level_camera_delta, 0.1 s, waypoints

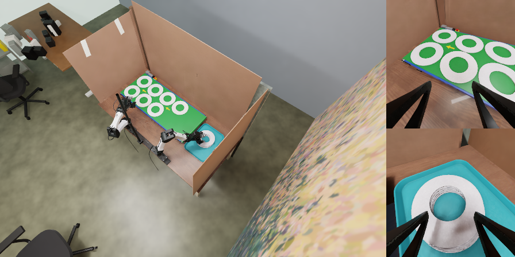R 106 1919 857, 72 64 27, 35 0 -94, 80. L -685 1789 1249, 22 54 81, 97 0 -26, 72. Camera 2001, 0 89 45, 100 0 0

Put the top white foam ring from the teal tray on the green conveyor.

R550498471502493497501 L500500500500500500499
